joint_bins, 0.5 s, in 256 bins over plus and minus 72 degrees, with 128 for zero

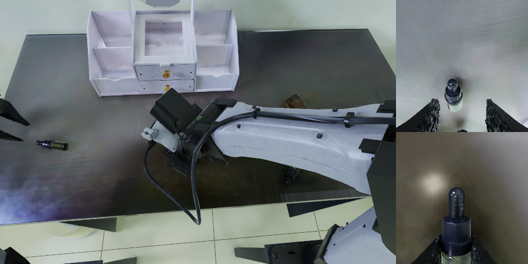R joints 47 105 62 -31 -3 -13, 250 2 24, 15 23 -96, 86 -51 1, 23. L joints 28 126 96 -78 24 -44, 333 383 54, -7 -49 -87, 97 -24 5, 41. Camera 54 -1 567, 44 -8 -90, -8 -100 5

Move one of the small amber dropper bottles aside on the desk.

128 128 128 128 128 128 0 128 128 128 128 128 128 109
